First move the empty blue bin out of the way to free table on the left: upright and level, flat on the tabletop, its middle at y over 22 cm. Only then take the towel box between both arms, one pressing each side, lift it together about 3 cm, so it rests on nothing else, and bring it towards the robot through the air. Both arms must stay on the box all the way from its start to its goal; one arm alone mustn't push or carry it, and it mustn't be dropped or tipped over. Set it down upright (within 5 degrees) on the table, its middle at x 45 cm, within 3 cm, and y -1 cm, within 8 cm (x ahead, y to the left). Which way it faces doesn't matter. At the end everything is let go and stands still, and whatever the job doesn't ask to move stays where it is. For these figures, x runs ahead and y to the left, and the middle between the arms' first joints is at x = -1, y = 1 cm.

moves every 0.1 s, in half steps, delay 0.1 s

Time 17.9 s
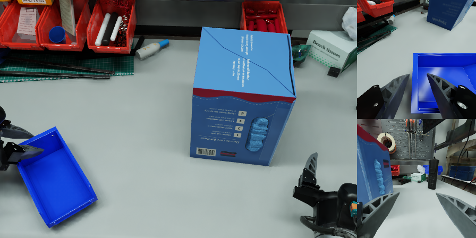C551 R578639339529505596596500471077e617600234 L425654356557571541558501419037e376591247

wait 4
R499492510501492490500 L500472498
R500484520504486480500 L502442498502502500500
R506478526506482473500 L510426505518508503500
R504478530506480471500 L519434507528514504500
R508476529506480469500 L531444506531516506500
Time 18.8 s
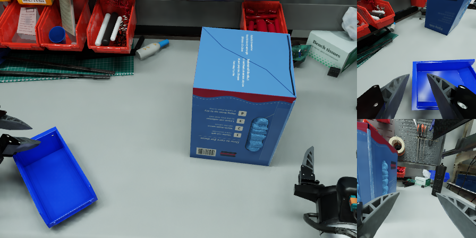C551 R576636344515498599598485484077e618597230 L427643356559567545554509416037e376589245

R506476528508480469500 L537448509531516506500
R506478528508480469500 L549452508531518506506
R502480528506480469500 L553456512531516506506
R504480526508480469500 L559460513529516506510
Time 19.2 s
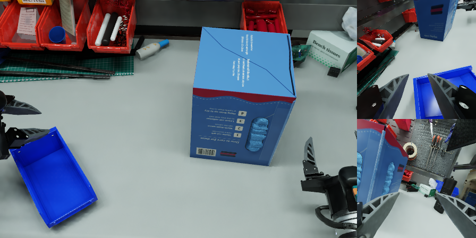C551 R575632349500492600594467498077e618595225 L434634358561560551544527415041e376586243

R502480526508480469500 L563464515529516506507
R505488516505488482500 L545476511518512503500
R503486514505488482500 L549482508518512501507
R495488518506482475500 L561476515524514502507
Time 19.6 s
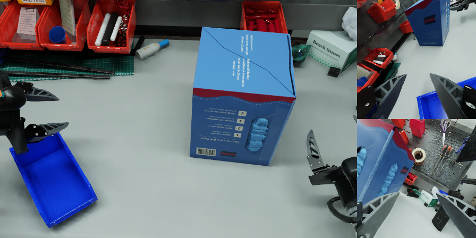C551 R574629353483490598585449509077e618593223 L445628361564553556535545418052e376587244

R503488516505490482500 L553484508518512503500
R501490516505488482500 L553484512518510503508
R491488517506482477500 L564482517524512504507
R501488516505488482500 L559484509518514501500
